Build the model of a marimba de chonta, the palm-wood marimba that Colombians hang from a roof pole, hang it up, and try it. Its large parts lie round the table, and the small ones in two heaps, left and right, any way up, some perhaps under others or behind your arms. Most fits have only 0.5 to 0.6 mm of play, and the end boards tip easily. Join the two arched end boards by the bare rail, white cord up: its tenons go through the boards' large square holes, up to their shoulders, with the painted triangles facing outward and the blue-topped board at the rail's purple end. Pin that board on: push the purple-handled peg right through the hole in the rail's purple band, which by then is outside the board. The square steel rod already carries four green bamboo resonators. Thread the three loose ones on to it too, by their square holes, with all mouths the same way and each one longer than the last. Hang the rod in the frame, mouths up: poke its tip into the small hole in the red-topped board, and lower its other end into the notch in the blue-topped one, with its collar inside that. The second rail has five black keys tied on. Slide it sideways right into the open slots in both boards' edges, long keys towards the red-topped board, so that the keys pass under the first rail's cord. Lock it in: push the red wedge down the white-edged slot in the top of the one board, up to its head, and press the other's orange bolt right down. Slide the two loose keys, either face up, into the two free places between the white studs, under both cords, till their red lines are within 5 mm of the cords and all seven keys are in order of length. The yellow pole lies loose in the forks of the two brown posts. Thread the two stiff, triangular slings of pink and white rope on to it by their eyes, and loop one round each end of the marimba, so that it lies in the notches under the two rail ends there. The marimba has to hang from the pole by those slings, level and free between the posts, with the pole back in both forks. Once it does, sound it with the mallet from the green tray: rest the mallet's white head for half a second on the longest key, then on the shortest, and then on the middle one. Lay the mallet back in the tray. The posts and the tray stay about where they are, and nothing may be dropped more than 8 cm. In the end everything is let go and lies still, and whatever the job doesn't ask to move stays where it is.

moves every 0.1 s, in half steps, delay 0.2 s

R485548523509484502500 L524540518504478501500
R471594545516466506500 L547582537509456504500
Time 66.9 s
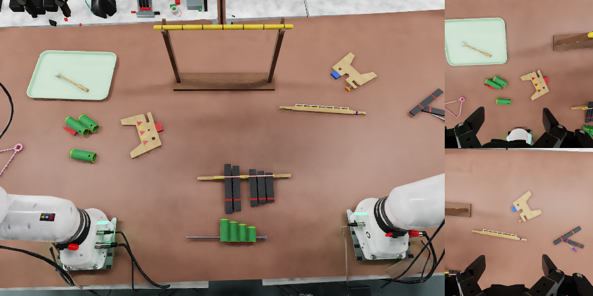C569 R636636417502600500599498511090e636591301 L383638400501600491600498490090e374591291

R457638555523452508500 L570618552512438505500
R447660550524446512500 L581636553512430505500
R442664532525444516500 L582640544512426505500
R441660518528442517500 L578638537512424505500
R439654498528442519475 L574636521510422506487
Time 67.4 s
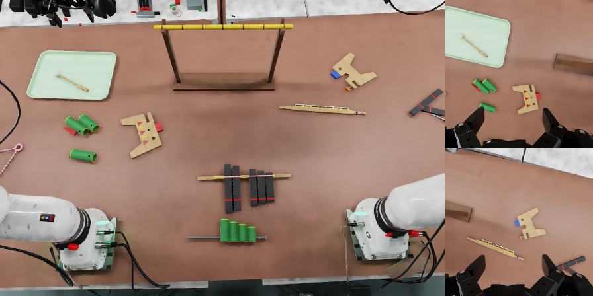C569 R630659430496599513593499537090e635591301 L395657409501600497597499526090e376591292

R440652483527442522475 L572634512508422508487
R441650464525442522475 L572634497506422509487
R444648455525442522490 L571634487506422509500
R447646442523444523500 L568634475506422509500
R449648435521446523500 L565634464506424509500
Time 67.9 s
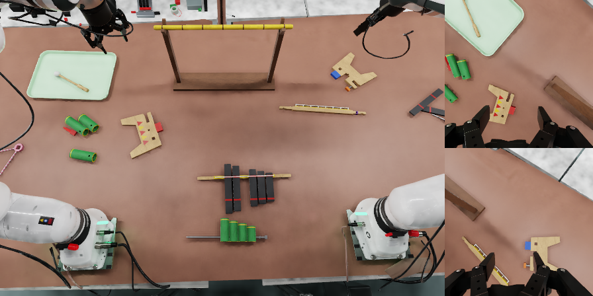C569 R619690430475594523571502570065e635591302 L411685411499600501571500570076e379593297

R455644425519448524500 L559632451505424511500
R462642419516448522500 L555630442506424513500
R470632413515452523500 L548626431505426519500
R476622411512456522500 L542624424505428528500
R478606413510460522500 L532616421506434536500
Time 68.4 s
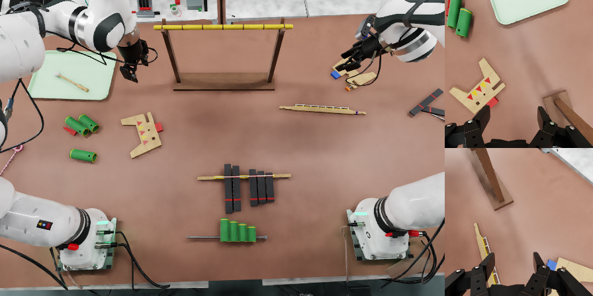C569 R610719415452585519541503591065e635593308 L423712400492600499528503596076e384595301

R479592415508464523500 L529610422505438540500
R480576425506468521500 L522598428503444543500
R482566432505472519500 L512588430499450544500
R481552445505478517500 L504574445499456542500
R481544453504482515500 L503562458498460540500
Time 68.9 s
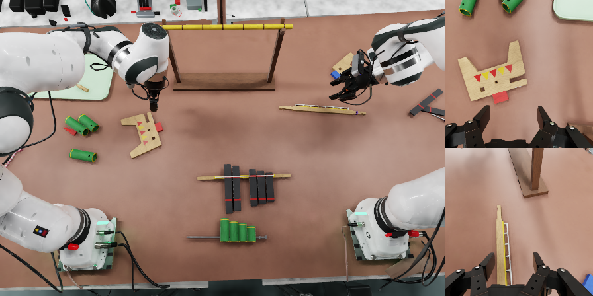C569 R608740399439579509517503598065e636597317 L430734382470595491487505599076e393600307

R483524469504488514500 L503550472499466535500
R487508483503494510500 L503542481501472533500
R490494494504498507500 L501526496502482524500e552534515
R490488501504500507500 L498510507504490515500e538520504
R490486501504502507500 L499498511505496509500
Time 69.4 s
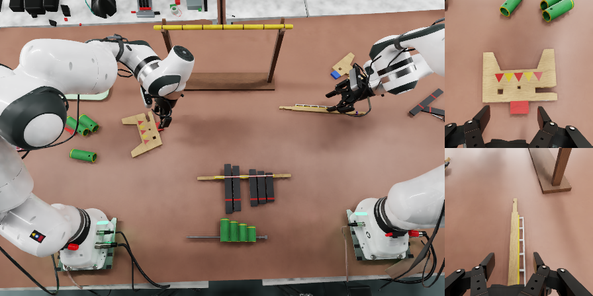C569 R606747393435576503509503600065e637600322 L431745372454587480465503594076e402607314

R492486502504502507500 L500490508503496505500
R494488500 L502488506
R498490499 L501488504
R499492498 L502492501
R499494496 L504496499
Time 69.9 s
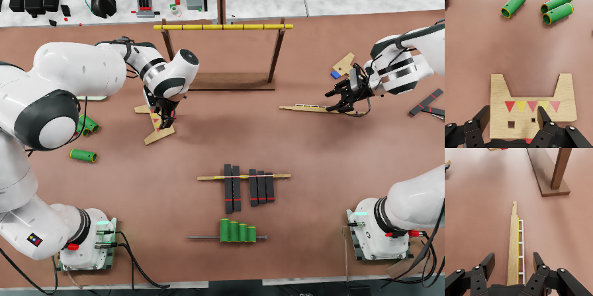C569 R605746393433574505509502600065e637600322 L430745374452586482465500593076e405609314

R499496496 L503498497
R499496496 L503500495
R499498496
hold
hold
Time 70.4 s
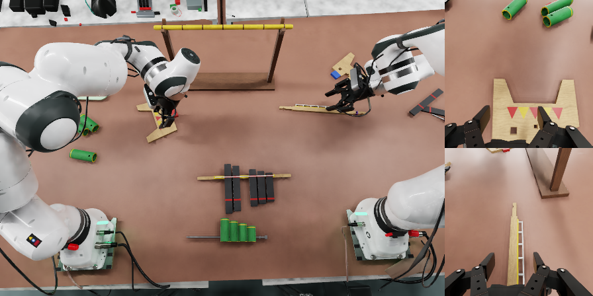C569 R605745393433574505509501600065e638600321 L431744374452585481464500593076e405609314

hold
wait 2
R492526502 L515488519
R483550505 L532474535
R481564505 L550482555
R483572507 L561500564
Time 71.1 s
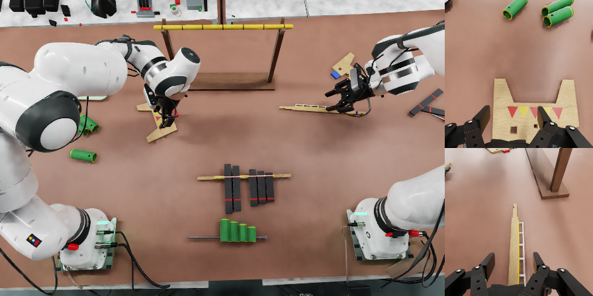C569 R604745393432573506510501600065e637600322 L432743375452586481463499593076e407610314

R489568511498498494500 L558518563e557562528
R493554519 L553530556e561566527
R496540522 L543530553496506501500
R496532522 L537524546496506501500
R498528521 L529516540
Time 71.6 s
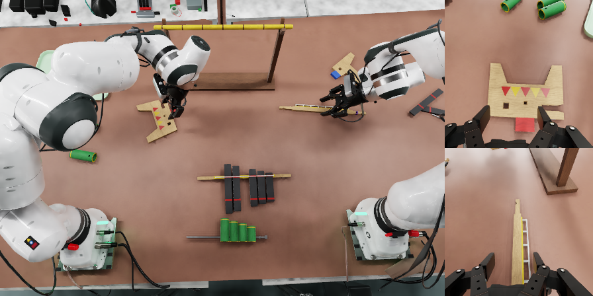C569 R601753391432573505509502600065e637603326 L441743384452586481462499592076e412616317

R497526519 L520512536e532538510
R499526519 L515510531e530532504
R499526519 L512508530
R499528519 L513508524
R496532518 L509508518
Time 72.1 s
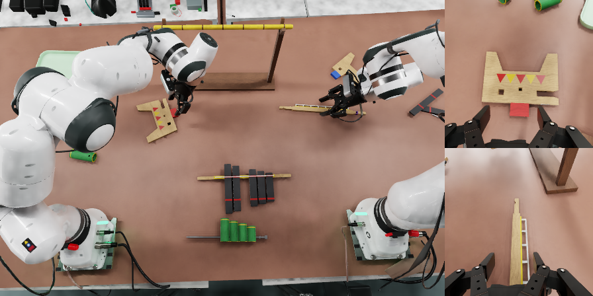C569 R601753391432573505509502600065e637604327 L446745389452586481461499592076e418623319

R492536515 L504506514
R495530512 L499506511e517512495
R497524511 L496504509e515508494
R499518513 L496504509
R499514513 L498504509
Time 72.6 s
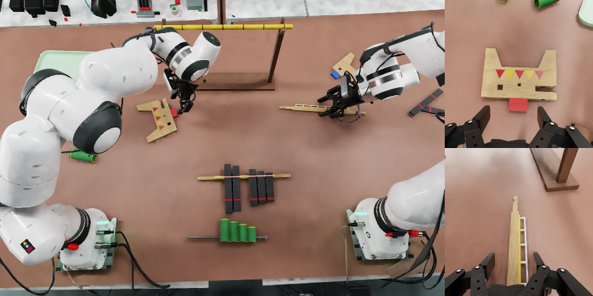C569 R600756392433574505509502600065e636606329 L447745390452586481461499592076e420625319

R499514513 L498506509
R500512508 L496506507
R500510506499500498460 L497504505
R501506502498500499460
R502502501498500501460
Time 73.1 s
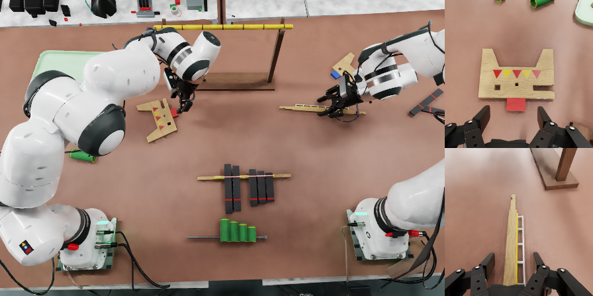C569 R600758394434575505509501600065e636607330 L447746391452586481464500593076e421626318

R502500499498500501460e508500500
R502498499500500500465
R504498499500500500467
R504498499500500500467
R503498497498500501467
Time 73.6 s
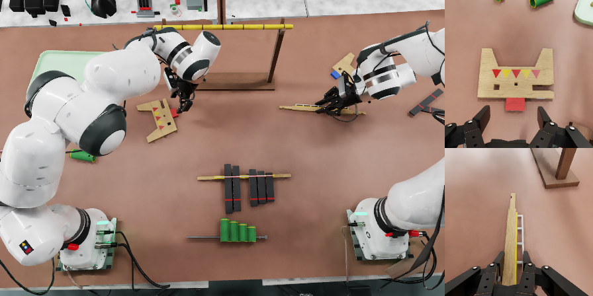C569 R600758394434575505509501600033e636607331 L447746392452586481464500593076e421626319

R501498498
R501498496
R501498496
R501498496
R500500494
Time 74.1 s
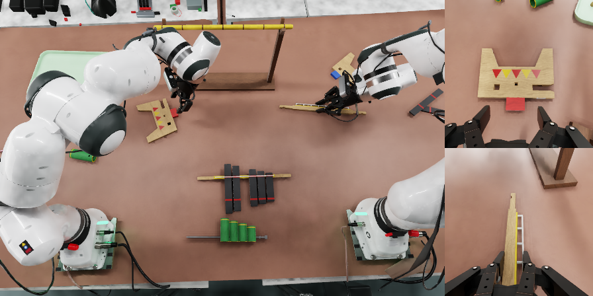C569 R600758394433574506510501600033e637607331 L447746392452586481464500593076e421626319

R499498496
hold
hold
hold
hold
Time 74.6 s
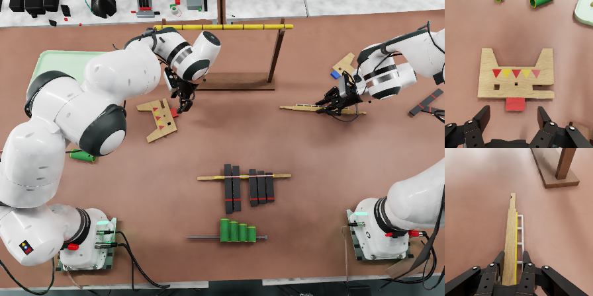C569 R600758394434575504509502600033e637607331 L447746392452586481464500593076e421626319

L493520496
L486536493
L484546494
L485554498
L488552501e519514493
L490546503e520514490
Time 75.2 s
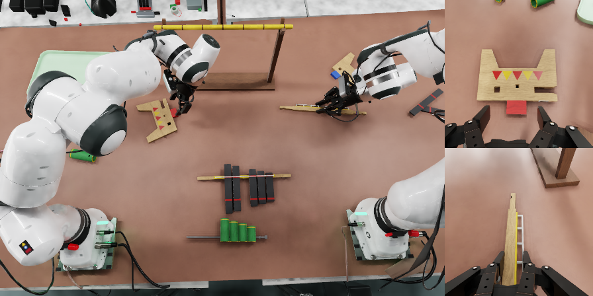C569 R600758394434575504509502600033e637607331 L445749390451585480464501593076e422627319

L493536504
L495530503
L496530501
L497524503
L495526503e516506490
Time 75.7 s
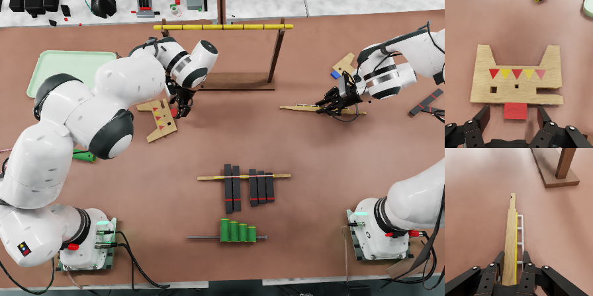C569 R600758394434575504509502600033e637607331 L444755390451585480463501593076e425629318

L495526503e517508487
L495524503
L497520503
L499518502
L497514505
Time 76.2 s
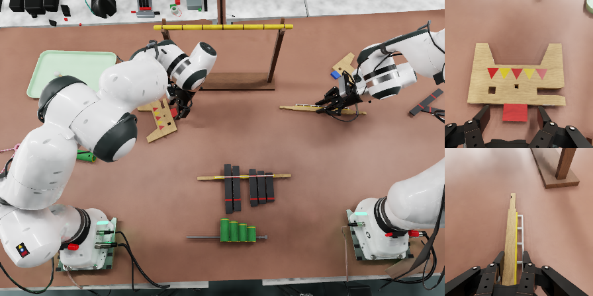C569 R600758394433575504509502600033e637607331 L443757389451585480463501593076e426630317

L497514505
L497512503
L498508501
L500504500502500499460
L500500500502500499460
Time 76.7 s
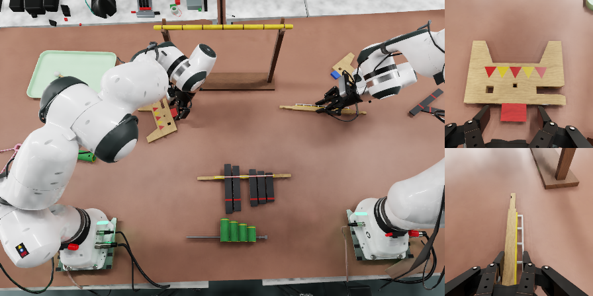C569 R600758394433575504509502600033e637607331 L443758390452586481463500593076e427631317

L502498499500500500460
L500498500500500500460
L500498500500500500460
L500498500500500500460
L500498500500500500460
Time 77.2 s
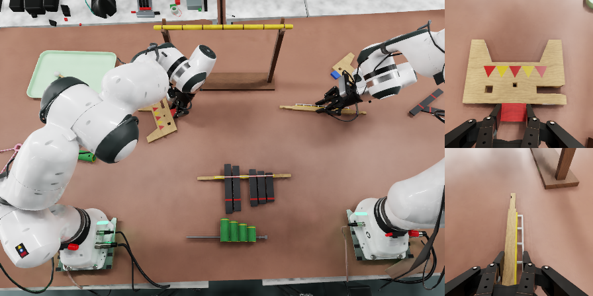C569 R600758394433575504509502600033e637607331 L443759390452586481464500593040e427631317

L500498500500500500460
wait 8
R499468498 L500464500
R499434498 L500432500
R496400499501502498490 L499398498
R489378497502502493490 L498376492498500499490
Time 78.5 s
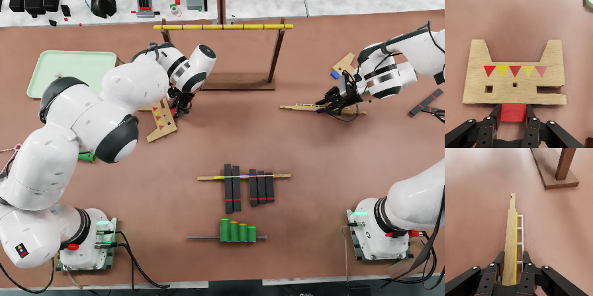C569 R600756394433574504508503600033e637605328 L443757391452586482464500593040e426629316

R461364494503502481490 L498352486495504489490
R433358491503502466490 L497338482494508479490
R409360492504502455490 L496328476492510469490e420386443
R395364493507504448490 L495324468490510463490e407386440
R391370496509504448490 L498328461486510456490
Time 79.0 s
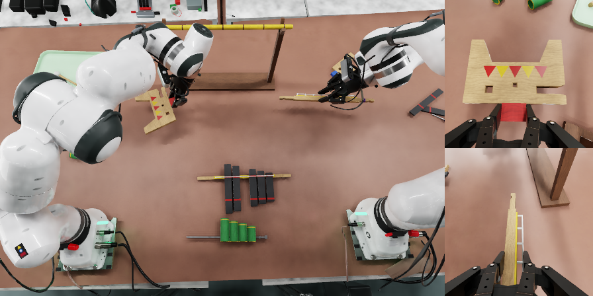C569 R593732395444583502509503600033e633595311 L446733392460590482466504594040e418617311

R395376502509504450490 L503334458484512450490
R393386502510504454490 L509360456482514441490
R384394507510504460490 L509380458480516435490
R365410497507504471490 L509422458479518429490
R352426488506502478490 L512454459476518428490
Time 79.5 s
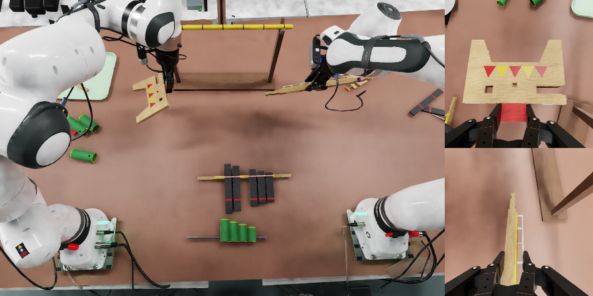C569 R573708392477597506510496599033e628589292 L448703388491597476479522595040e403601303

R342450474505502486490 L516480458474518428490
R335470466504500493490 L519492462472520429490
R332488454506498498490 L523502463471520431490
R330500447504498501490 L524508467471520431490
R335506435504498501490 L524522475471518438490
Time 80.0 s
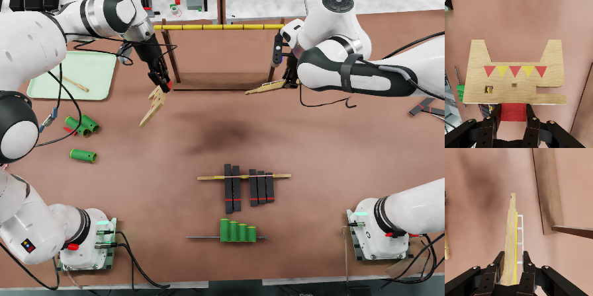C569 R547697384490599512512489599033e624589289 L451698381533585459506541591040e393598303

R337506426504498501490 L523536479470518442490
R342510414511498503490 L523544485471516448490
R348512404518498505490 L523544492473514453490
R363520400537498513490 L520536499477514461490
R378526401550496517490 L517528502480512466490
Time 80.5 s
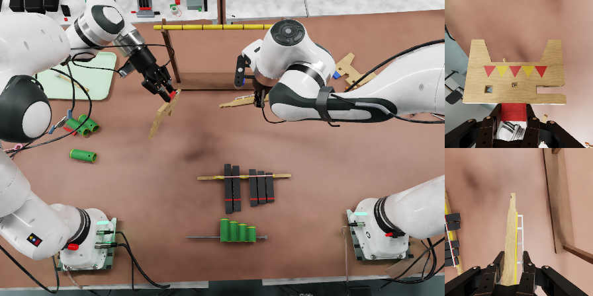C569 R523698367493598520512481597033e619590290 L454705374556559442532549581040e393604313

R413526422540496516490 L514512507485510477490
R436530426538494517490 L511500509490506486490
R454518452529494515490 L509490510494504491490
R453520450535494515490 L507484511497502495490
R458516453526494514490 L506484507497502495490
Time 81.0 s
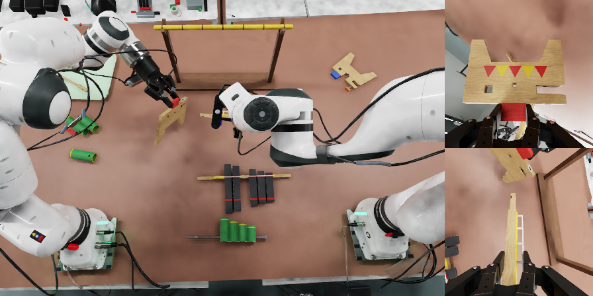C569 R509701354487584553515449585033e616590287 L455710374560547436543549576040e395611322

R454524438537494515490 L504486507495502495490
R455528432550496516490 L503490505
R455534425554498516490 L502496506
R453538417552496515490 L501502504
R448538429545496513490 L502504501
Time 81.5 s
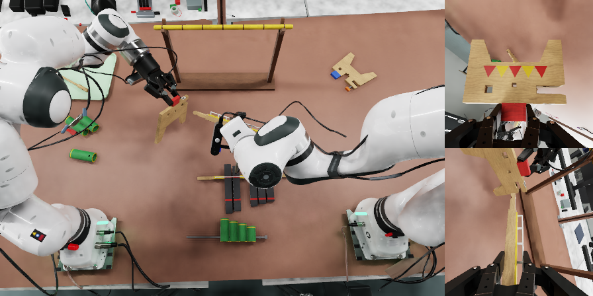C569 R505703347481562576520427565033e612591287 L456708374561545434545549575040e394612322

R446540444540496510490
R438538469524498506490
R428538488511498503490
R423534506
R424530517
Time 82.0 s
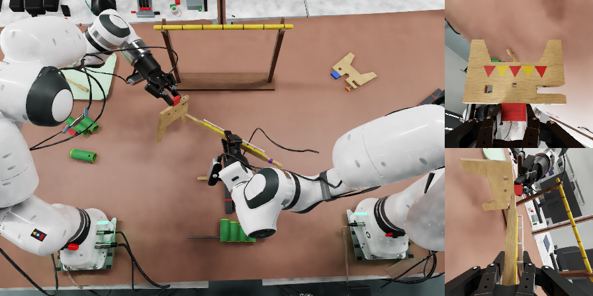C569 R498705339475536590525413542033e601596290 L456709374561544434545549574040e394613324

R443530511495500495490
R460530498494500493490
R474530488494498491490
R481528482495496491490
R483524482495496491490
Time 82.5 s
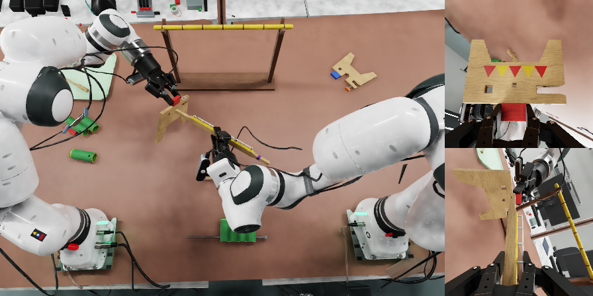C569 R491705343476535590529413541033e596600294 L456708375561544434544550574040e394613324

R483524482495496491490
R486522485496498493490
R489520491497498495490
R495514497
R500506500
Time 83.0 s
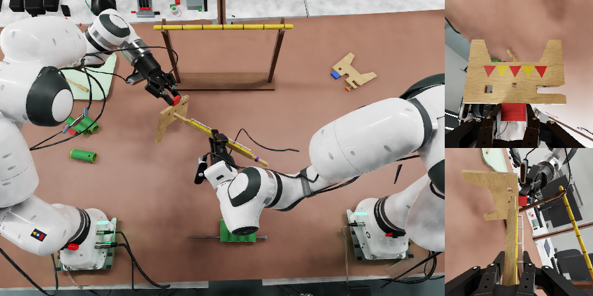C569 R489708341475537590525413543033e594601295 L456708375561544434544550574040e394613323

hold
R502496501
R504494501
R504496501
R504496501
R504496501
R504496501
R504496501
R504496501
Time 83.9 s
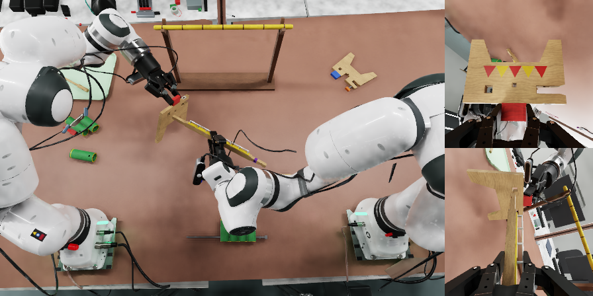C569 R488709341475537589524413543033e593602296 L456708375561544434544550574040e394612323

R501494502
R494492502
R490492503500502500490
R484494502
R488496501
R492502500
R496506499
R498508499
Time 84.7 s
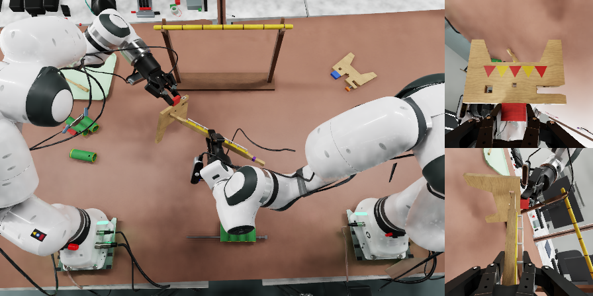C569 R487707342475537590525413543033e593602296 L456708374561544434544550574040e395612323

R498508499
R498508499
R498508499
R498510499
R499508498
R499506496
R499504496
hold
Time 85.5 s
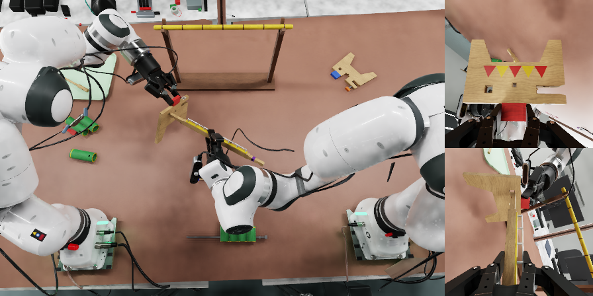C569 R486708342476537590525413543033e592603296 L456708374561544434544550574040e394612323

hold
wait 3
R497496503501500502490
R495496503
R491496506
R489498507
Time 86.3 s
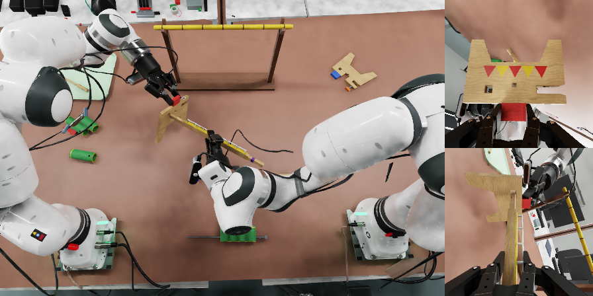C569 R486708342476537590525413543033e592603296 L456708374561544434544550574040e394612323

R488500508
R486502510
R488504508
R491504505
R493502504
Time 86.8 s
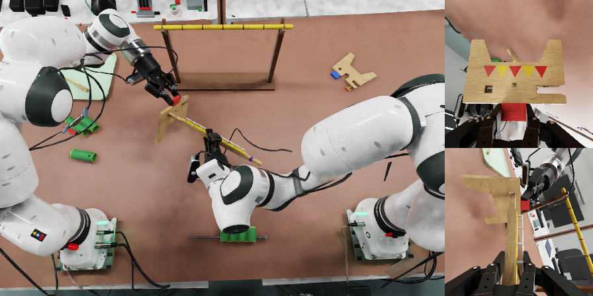C569 R485707342476537590526413543033e591603296 L456708374561544434544550574040e394612323

R493502504
R493502504
R493502504
R493502504
R492500502
R492500502
R494500502
R494500502
R494500502
R494500502
R501498498
R509498495
R512500492
R516502490499496504490
R516502490
R516502491
R513500494
